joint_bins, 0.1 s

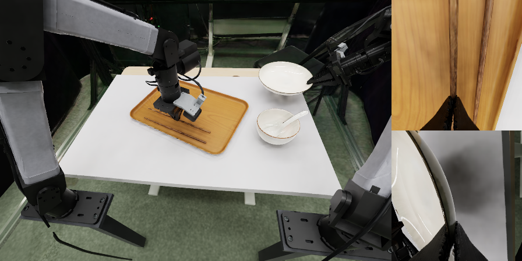R joints -22 135 112 -74 -44 -10, 444 -362 80, 18 68 -71, -19 -68 -70, 7. L joints -38 116 82 -56 0 74, 296 80 38, 1 -1 -100, -92 39 -1, 4. Camera -98 -54 465, 62 11 -78, 11 -99 -6

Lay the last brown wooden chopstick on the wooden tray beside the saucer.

128 128 128 128 128 128 0 128 127 128 128 128 127 52
